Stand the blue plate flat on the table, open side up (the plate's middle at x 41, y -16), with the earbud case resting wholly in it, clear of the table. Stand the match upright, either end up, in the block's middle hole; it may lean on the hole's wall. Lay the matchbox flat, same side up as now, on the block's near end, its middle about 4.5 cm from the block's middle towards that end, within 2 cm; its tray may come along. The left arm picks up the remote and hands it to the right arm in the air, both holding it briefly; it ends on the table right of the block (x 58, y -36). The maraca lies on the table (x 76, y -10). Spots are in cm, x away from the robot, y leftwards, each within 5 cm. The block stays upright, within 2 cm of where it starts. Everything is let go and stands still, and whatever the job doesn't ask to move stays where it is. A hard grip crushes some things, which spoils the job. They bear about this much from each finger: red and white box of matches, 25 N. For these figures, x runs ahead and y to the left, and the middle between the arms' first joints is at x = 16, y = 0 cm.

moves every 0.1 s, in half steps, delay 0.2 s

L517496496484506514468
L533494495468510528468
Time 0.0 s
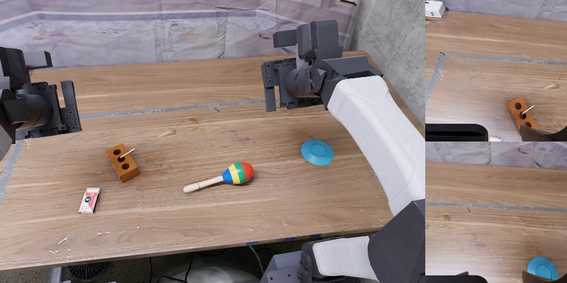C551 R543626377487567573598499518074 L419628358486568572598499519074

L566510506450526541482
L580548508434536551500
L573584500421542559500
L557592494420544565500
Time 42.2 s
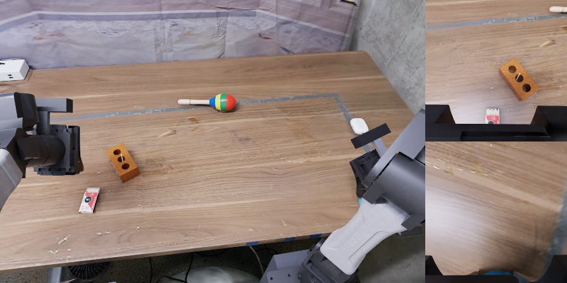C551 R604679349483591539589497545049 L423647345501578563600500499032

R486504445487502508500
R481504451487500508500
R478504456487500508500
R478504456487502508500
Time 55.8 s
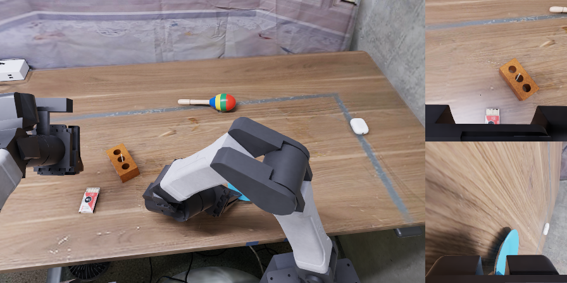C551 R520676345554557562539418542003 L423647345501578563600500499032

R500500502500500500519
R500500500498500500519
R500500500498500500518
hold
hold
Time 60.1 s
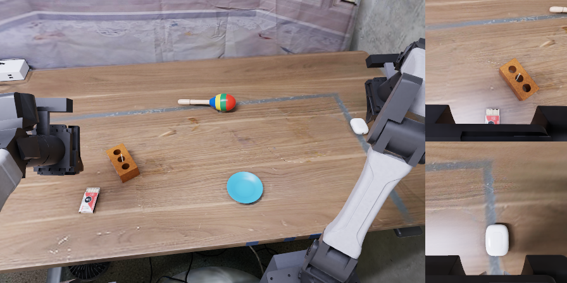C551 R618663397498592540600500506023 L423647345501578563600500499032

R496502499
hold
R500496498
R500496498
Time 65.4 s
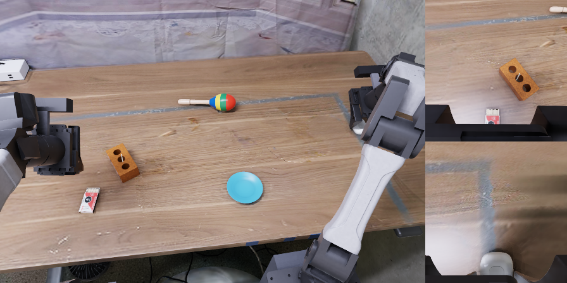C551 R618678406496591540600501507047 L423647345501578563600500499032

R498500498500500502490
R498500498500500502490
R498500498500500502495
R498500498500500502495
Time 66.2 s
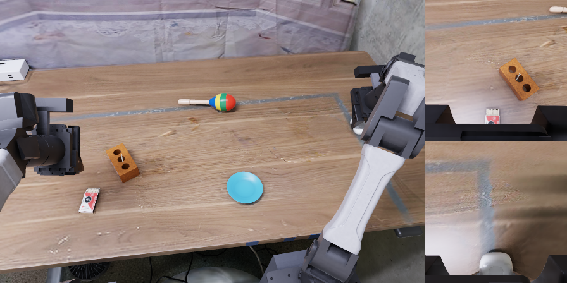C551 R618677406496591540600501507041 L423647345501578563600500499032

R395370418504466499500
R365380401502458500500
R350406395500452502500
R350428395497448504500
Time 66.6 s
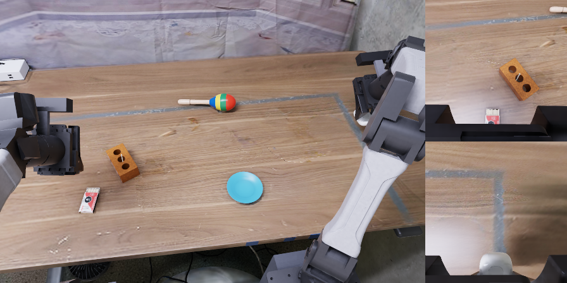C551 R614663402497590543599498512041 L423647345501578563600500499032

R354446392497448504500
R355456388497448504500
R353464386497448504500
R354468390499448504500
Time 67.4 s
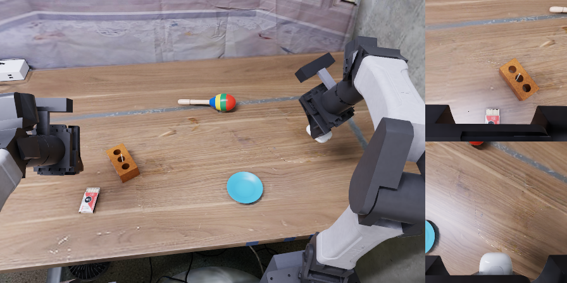C551 R566646370476590537579496561041 L423647345501578563600500499032

R364522409501466506500
R370536422501468504500
R402558451500478502500
R429576475496488499500
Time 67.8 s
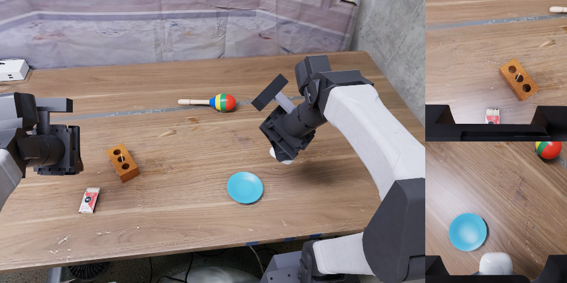C551 R541648354466590528560498580041 L423647345501578563600500499032

R465570493496500497500
R484560502497504495500
R493536507
R497518510
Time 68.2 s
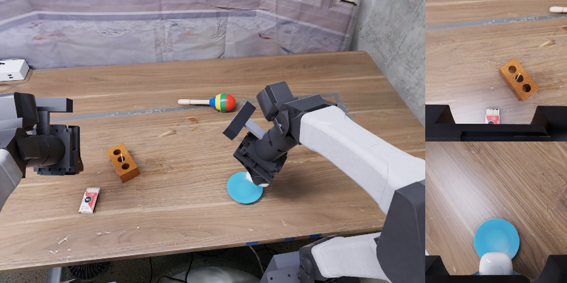C551 R530659347464591519551503586041 L423647345501578563600500499032

R499506510504504501500
R499506506
R502506502
R502508500
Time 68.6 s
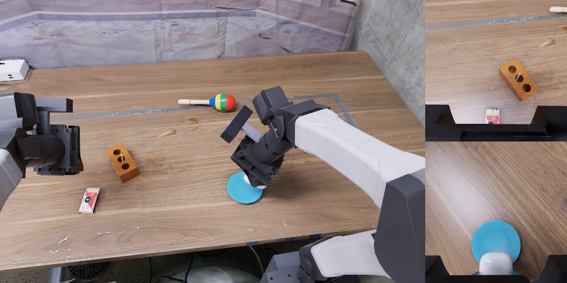C551 R529662347464591519551502586041 L423647345501578563600500499032

R502506498
R502504498
hold
hold
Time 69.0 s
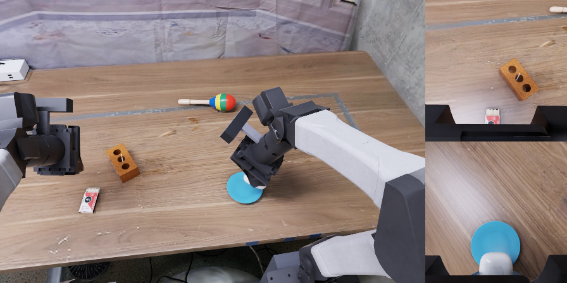C551 R529662348464591520552502585041 L423647345501578563600500499032

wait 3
R488518514506500501500
R473538530510502503500
R470556526506502503500
R471562522502500500500
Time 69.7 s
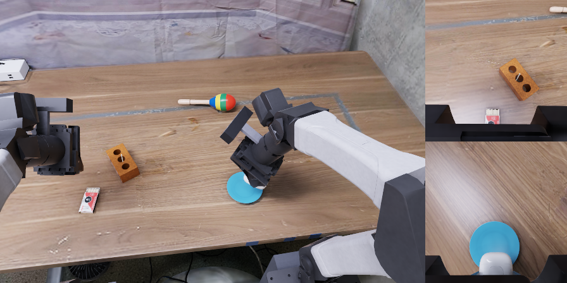C551 R529664348464591521553501585041 L423647345501578563600500499032

R475546517
R480534515
R484520514504500503500
R488514512
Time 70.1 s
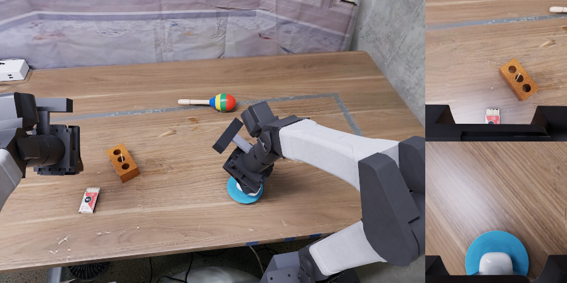C551 R525674349465592519552502585041 L423647345501578563600500499032

R491510509
R493508505
R495506503
R498504502
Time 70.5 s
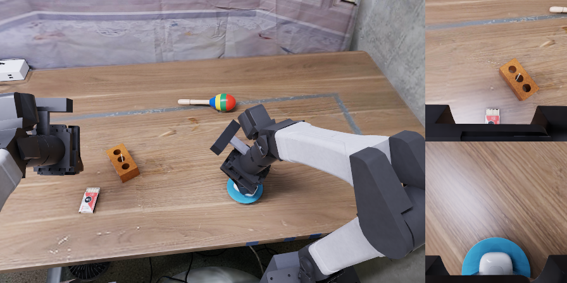C551 R524676350464591520552501585041 L423647345501578563600500499032

R498504502
hold
hold
hold
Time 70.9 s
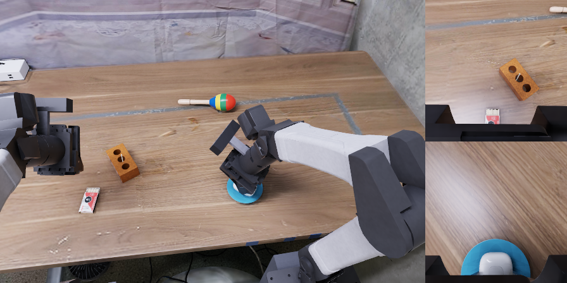C551 R524676351464591521552501585041 L423647345501578563600500499032

R498500498498500500515 L500496470504502503530
R498500498498500500515 L499492439507504505530
R500458500504500503511 L495532421503502507518
R504418501507502505500 L492574414495500503500
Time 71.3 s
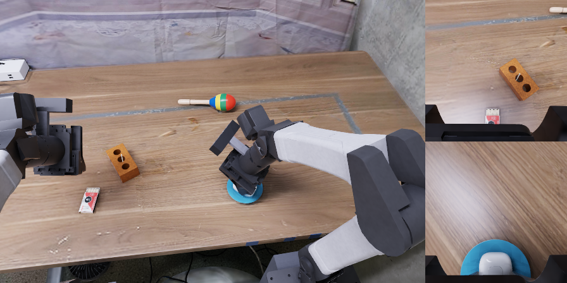C551 R524677351464591521552501585051 L423646344500577564600500499054

R505388507512508512500 L500616441482502497500
R504368513518514517500 L504626474479504495500
R530372516523530526500 L507590505486506496500
R560384515523544534500 L507562519494506497500
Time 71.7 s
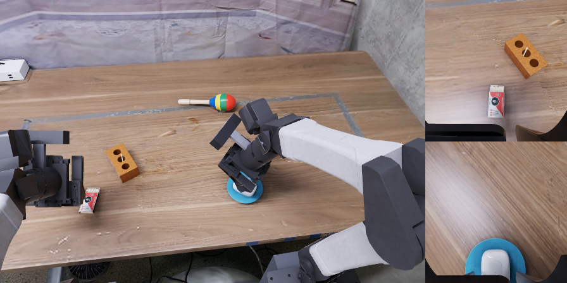C551 R523668352462589525553499585057 L422658331498580560600501502062

R583418514517550533500 L505528523
R585448512512548532500 L505512519506506501500
R572480506502538525500 L506506513504504501500
R563494509499530520500 L507508507
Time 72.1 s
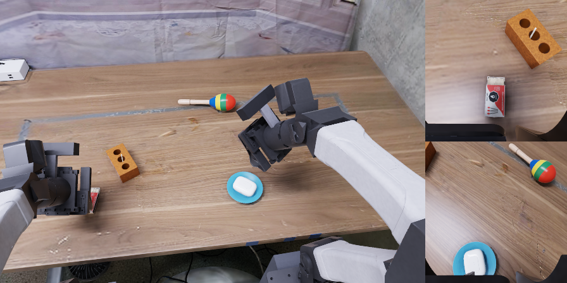C551 R533651358459577550572494569057 L422667331500584555600500501062

R533488507502516516500 L508510503
R510486503504506513500 L506510501
R494488499505498509500 L504508499
R492488497505496507500 L504506499
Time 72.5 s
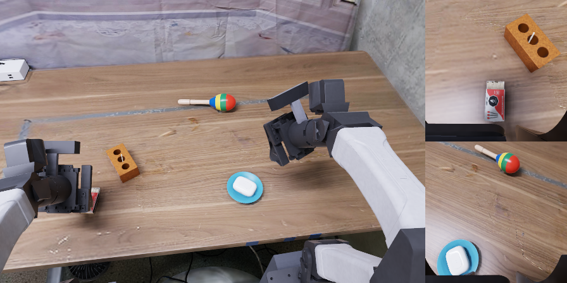C551 R544651360464574556584500555057 L422667332500583556600500500062

R494488497503498507500 L504504501
R494490497503498507500
R494490497503498505500
R498492498
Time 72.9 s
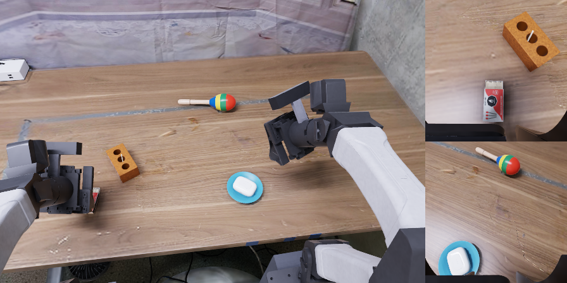C551 R543650360463574556584501555057 L423668332500583556600500499062

R500496498
hold
hold
hold
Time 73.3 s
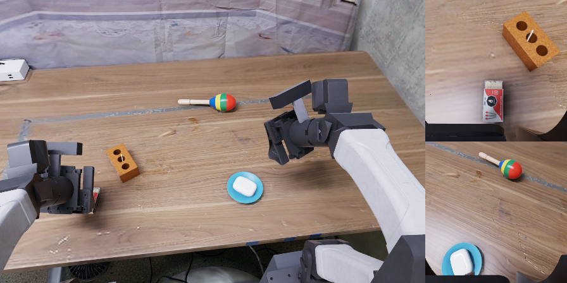C551 R542649360460572557583501556057 L423668332501583556600500499062

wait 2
L497514520504502501500
L494530542508502501500
L496540544506502501500
L498538538504502501500
L499520532506502501500
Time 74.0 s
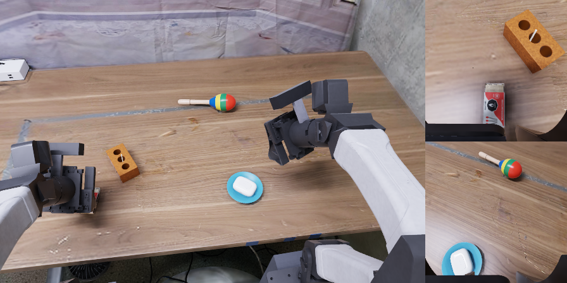C551 R542649360460572557583502556057 L423672334501583555600500499062

L498512526506500501500
L499506518
L500506512
L499504506
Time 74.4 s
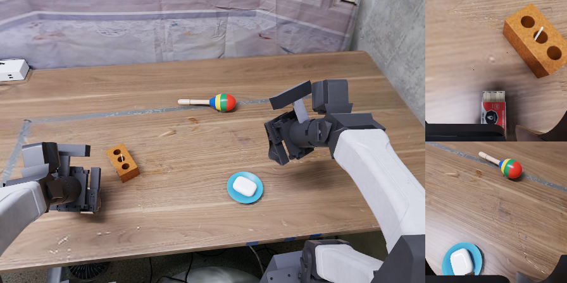C551 R542649360460572557583502556057 L423677338502583555600500497062

L499502504
hold
hold
hold
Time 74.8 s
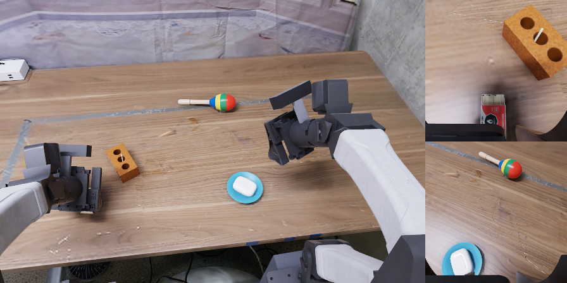C551 R542649360460572557583502556057 L423678339502583556600500497062

hold
L500500500498498500495
L498500500498498500495
L498500500500498500493
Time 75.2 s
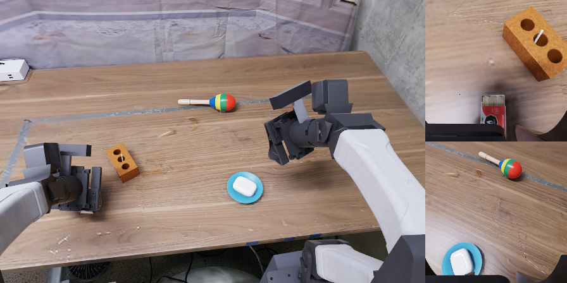C551 R542649360460572557583502556057 L423678339502582556600500497060

L498498500500498502493
L498496502500500502495
L498498502500500502493
L498498502500500500493
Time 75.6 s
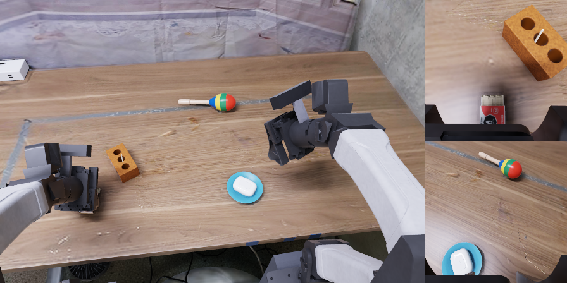C551 R542649360460572557583502556057 L423678339502583556600499497046

L498498502500500500493
L498498502500500500493
L498498502500500500493
L498498502500500500493
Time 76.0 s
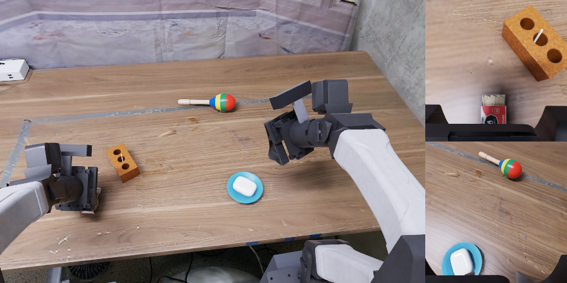C551 R542649360460572557583502556057 L423678339502583556600499497037

L498498500500500500495
L498496502500500502495
L505458497502512502507
L513420492504524503500
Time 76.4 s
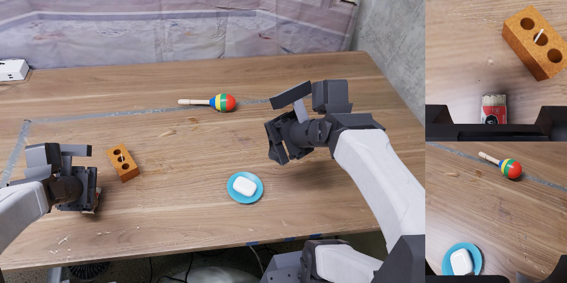C551 R543649360460572557583502556057 L423678339502583556600499497034

L520388499504546503500
L529374508504564501500
L539392512494582497500
L546416505486590496500
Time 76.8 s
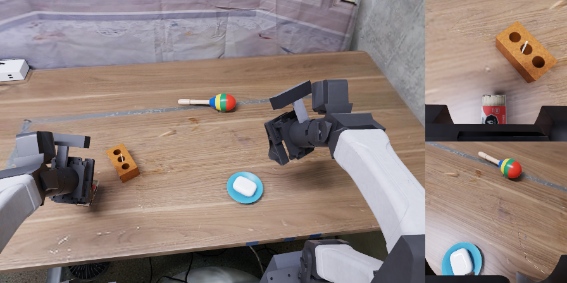C551 R543649360460572557583502556057 L424666341506581558599502487034

L553432512484592496500
L556432520488592496500
L563442541498584498500
L572452561504576499500
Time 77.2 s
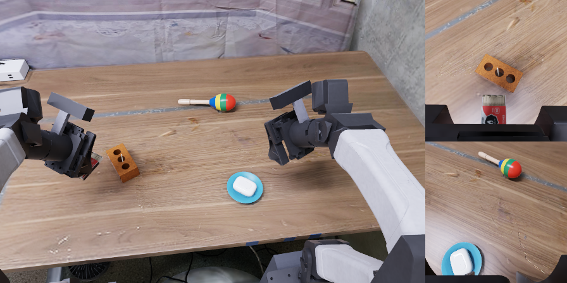C551 R543649360460572557583502556057 L427651348524582553589504454034

L571506541499560496500
L560550517491544495500
L544566488487526494500
L533564481487516494500
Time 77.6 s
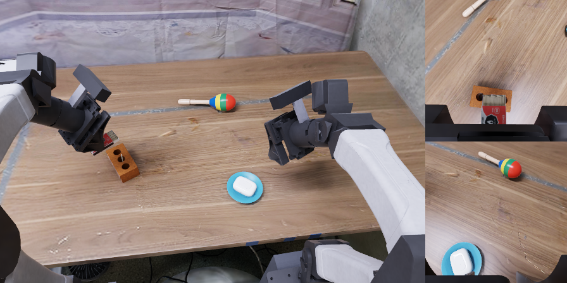C551 R543649360460572557583502556057 L436644359541581541565505424034

L523544483493510495500
L517524496501508496500
L514510504505508497500
L512508504505506497500
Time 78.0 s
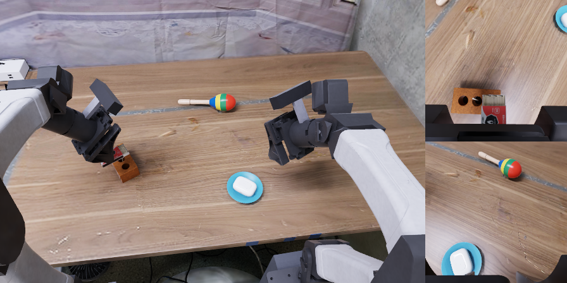C551 R543649360460572557583502556057 L439652357545584531560498420034

L512508502503506496500
L512508502503506496500
L512506500503506496500
L508504499
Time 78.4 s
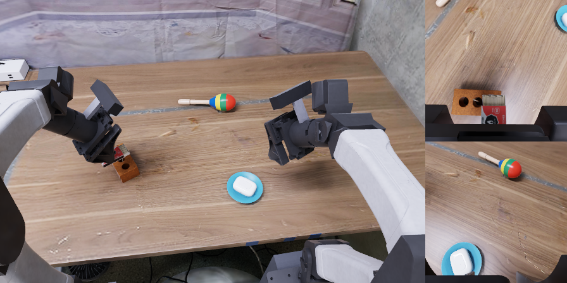C551 R543649360460572557583502556057 L440653357545583532559499419034

L504502501
hold
hold
hold
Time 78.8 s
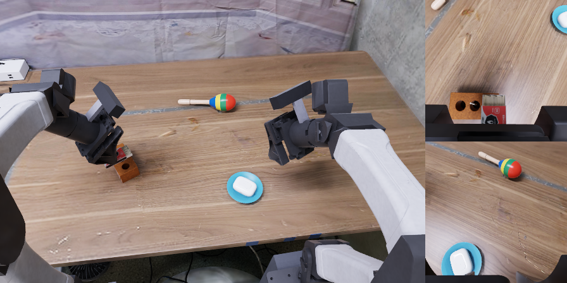C551 R543649360460572557583502556057 L441654357547582531557499418034

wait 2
L504518513502498500500
L510538528508496501500
L517558525504498501500
L519568519498496500500
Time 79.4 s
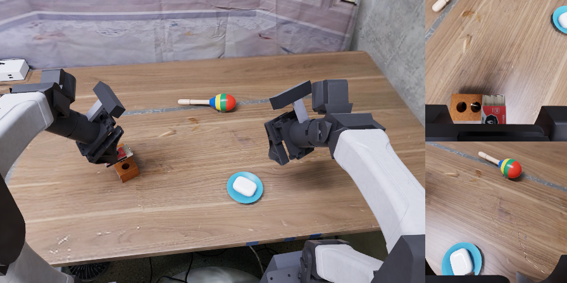C551 R543649360460572557583502556057 L441655358547582532556500417034

L512558514
L508542513498494502500
L502526512
L500520512
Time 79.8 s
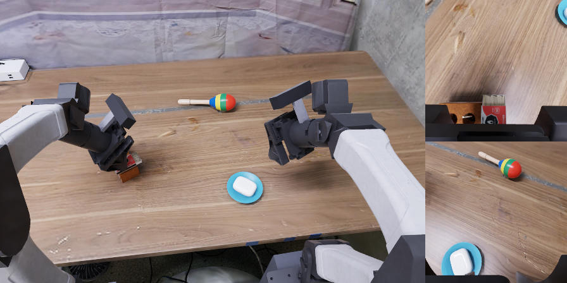C551 R543649360460572557583502556057 L445664359549582531555499416034

L497518506498494502500
L496518501496494501500
L496514499496494501500
L496512497495494503500
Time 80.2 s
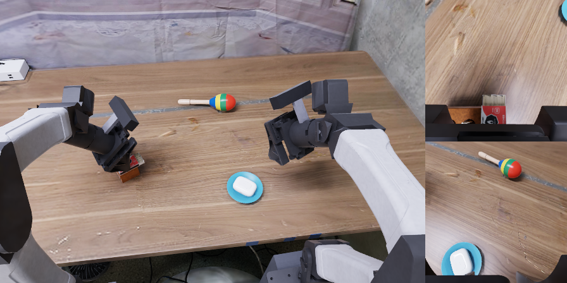C551 R543649360460572557583502556057 L446666360549581532555500416034

L496510497495494503500
L496508497495494503500
L494508499495494503500
L494508497495494503500
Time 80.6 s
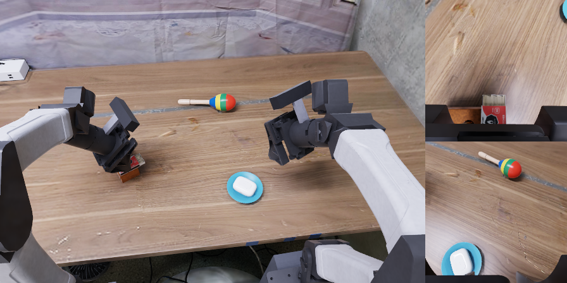C551 R543649360460572557583502556057 L446667360549581532555500416034

L494508499495496503500
L494506499
L496504499
hold
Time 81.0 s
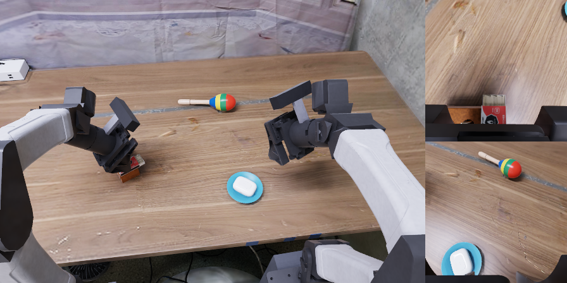C551 R543649360460572557583502556057 L446668360548582531556499417034

hold
hold
L498498500500500500519
L498498500500500500519
L498498500500500500512
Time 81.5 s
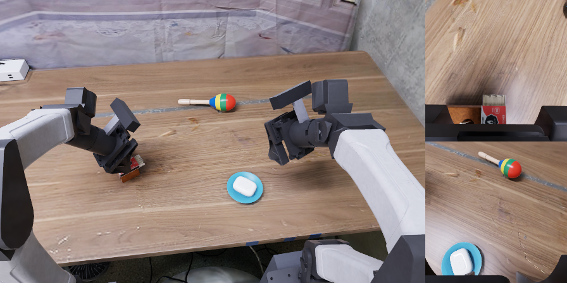C551 R543649360460572557583502556057 L446668360547582531557499418037

hold
hold
hold
hold
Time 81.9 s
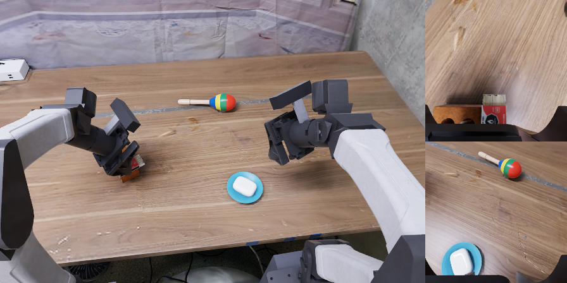C551 R543649360460572557583502556057 L445668360547583531557499418052

L494452497504500499500
L491408495510500499500
L481382489514496498500
L470368484519492495500
L442400441513478492500
L421438402506468487500
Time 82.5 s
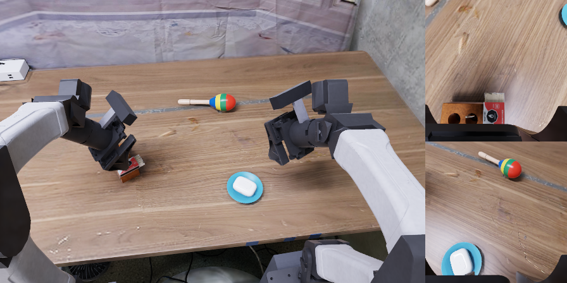C551 R543649360460572557583502556057 L444659360546582534558501419052

L407464377504456484500
L404478367505452482500
L404482379511448483500
L405484389518446486500
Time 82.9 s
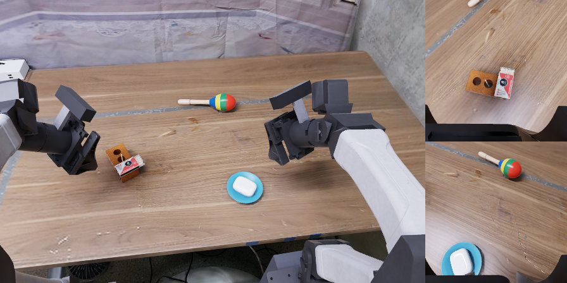C551 R543649360460572557583502556057 L427648348539578550575505435052

L400492395522444489500
L397500400523444493500
L391508403525442496500
L388514409524442499500
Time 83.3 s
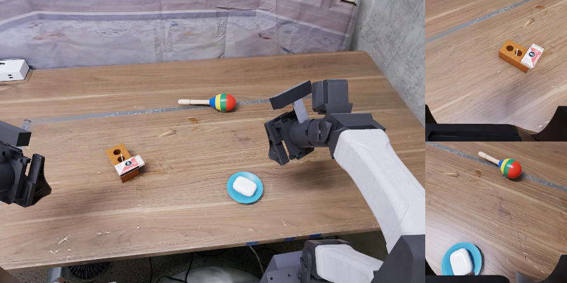C551 R543649360460572557583502556057 L406646330518572567595505469052

L379528412524442501500
L368536418524444503500
L360546421523448507500
L356548420520448513500
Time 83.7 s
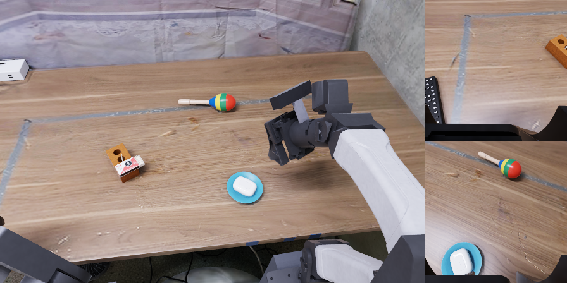C551 R543649360460572557583502556057 L385650312491566574599501510052

L373546441518458515500
L388544462516464514500
L421538501512480512500
L450532527511490510500
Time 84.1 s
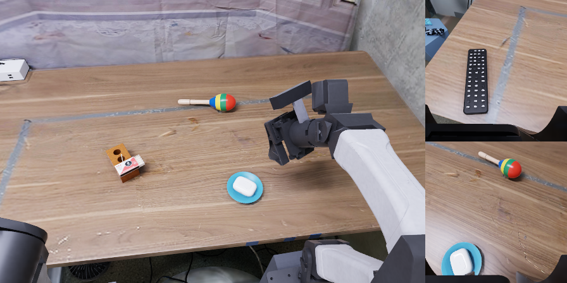C551 R543649360460572557583502556057 L366661298470563572592499540052

L470522538507498507500
L484520540505502505500
L488514525
L492510511
